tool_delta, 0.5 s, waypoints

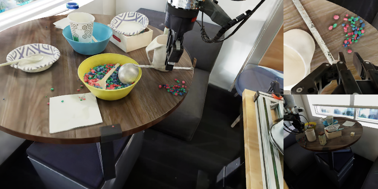R 113 302 476, 0 100 0, -4 0 -100, 20. Camera 382, 7 67 74, 100 -10 0

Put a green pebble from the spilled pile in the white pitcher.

R498525513501500471501
